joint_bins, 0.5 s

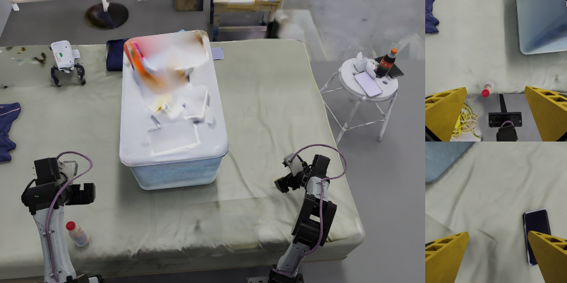R joints -27 105 66 -24 -34 -51, 410 -414 92, 60 33 -73, 52 -85 4, 93. L joints 13 76 96 -83 6 12, 270 355 315, 47 0 -88, -1 -100 0, 94. Camera -245 -8 1354, 55 -8 -83, -8 -100 4

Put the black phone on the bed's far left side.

105 155 162 116 122 119 255 128 128 128 128 128 128 255
